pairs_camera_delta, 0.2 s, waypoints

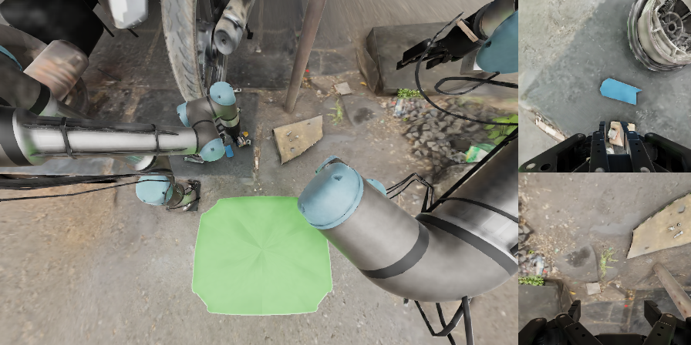R 488 -339 462, 2 -17 98, -100 1 2, 88. L -118 -160 761, 0 32 95, -61 -75 26, 24. Camera 744, -1 -32 -95

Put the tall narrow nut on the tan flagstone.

L: position x=+21 y=-17 z=+9 rotation rx=+0.1 ry=+6.6 rz=+19.3 grip=+1
